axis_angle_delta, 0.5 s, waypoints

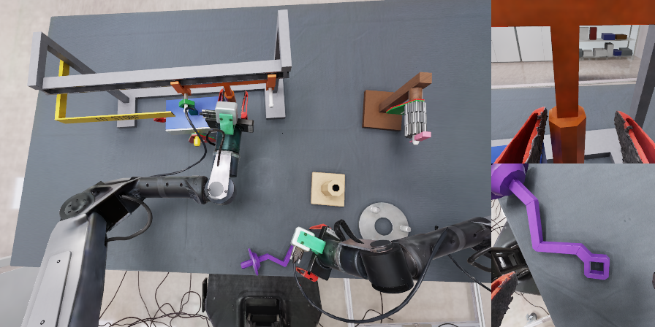R 170 -124 89, -6 40 -91, 87 -43 -24, 98. L 548 52 196, 99 -13 -6, -13 -99 -3, 50. Camera 304 -8 717, 15 7 -99, -2 -100 -7

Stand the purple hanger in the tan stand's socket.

right position: -2.6 6.1 -2.5; rotation: 0.38 -0.50 0.77 34.8
left position: 0.0 0.0 0.0; gripper: 5.1
